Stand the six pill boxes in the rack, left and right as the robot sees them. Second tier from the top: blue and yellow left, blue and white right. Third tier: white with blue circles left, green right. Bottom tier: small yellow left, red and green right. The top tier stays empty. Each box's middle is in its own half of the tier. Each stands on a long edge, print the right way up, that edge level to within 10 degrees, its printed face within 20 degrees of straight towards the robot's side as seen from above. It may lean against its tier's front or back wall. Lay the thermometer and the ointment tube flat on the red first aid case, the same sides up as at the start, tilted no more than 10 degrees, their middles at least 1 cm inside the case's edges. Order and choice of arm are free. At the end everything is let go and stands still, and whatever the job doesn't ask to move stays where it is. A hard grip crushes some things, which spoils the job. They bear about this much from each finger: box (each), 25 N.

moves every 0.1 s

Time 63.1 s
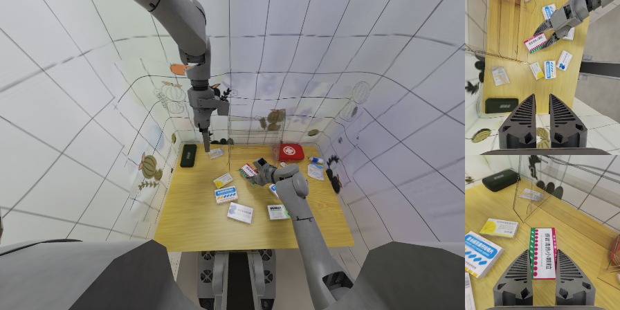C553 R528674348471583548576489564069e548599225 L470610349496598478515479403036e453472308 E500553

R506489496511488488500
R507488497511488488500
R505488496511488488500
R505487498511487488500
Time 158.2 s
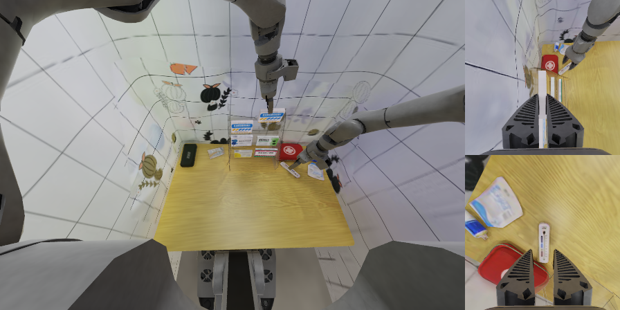C553 R593674362485597518423500437054e621529292 L544592391527594522504522402018e473484310 E500553

R496513499 L500514503
R497513499 L500513502
R497515499 L500513503
R496516499501500502500 L500514503
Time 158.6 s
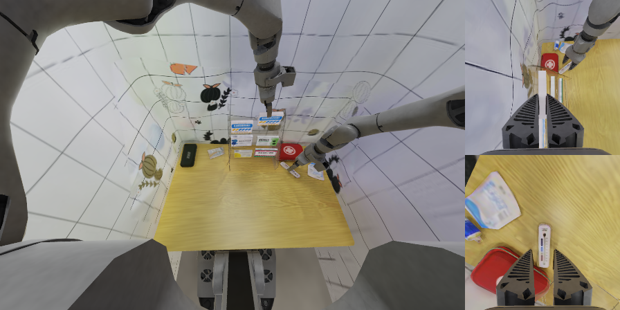C553 R593678362486597518423501436054e620532293 L544597392527594522504522402018e474486311 E500553

R496512498 L500511502
R497508498 L500511502
R498505500 L500513503
R497505500 L500515503
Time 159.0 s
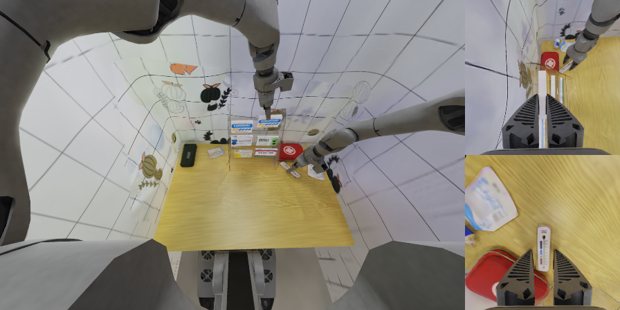C553 R592682362485597519423500437054e619534293 L544602393527594522504522402018e474489313 E500553

R497503500 L500510502
R497502500500500500495 L500510501
R497501500500500500495 L500513502
R498500499500501501495 L500516503
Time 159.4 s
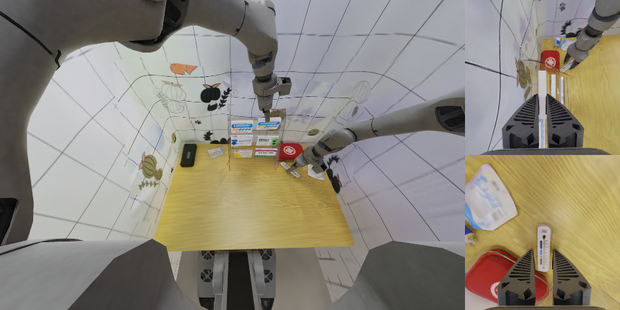C553 R592682362485597519423501436049e619535294 L544607393527594522504522402018e474492314 E500553

R498500499500501501495 L500510502e497509505
R498501499500501501495 L500506501e496507504
R498501499500500501495 L497508500
R498500500500500500495 L497506500500499501515
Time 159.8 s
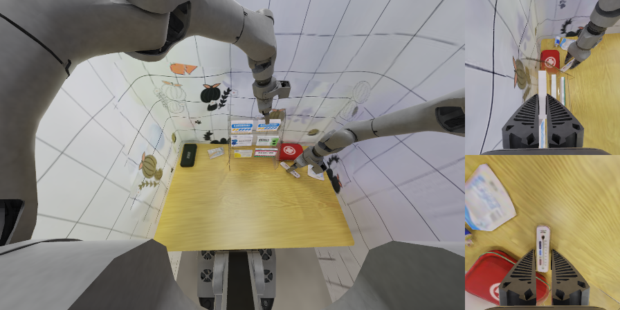C553 R592683362484597519423500436040e619535294 L545610393527594522503522403021e474494315 E500553

R499500500500500500495 L498502500500499500515
R500500499500500500495 L498501501500499500508
R500500499500500500495 L498501501
R500500500500500500495
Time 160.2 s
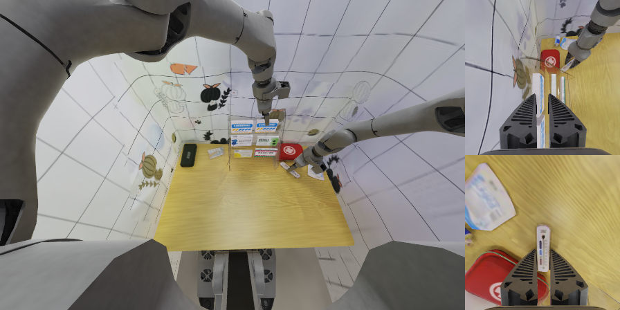C553 R592683362484597519423500436033e619535294 L544610393527594522503522403031e474494315 E500553

R500500500500500500495
R500500500500500500495
R501499500500500500495
R501499500500500500508
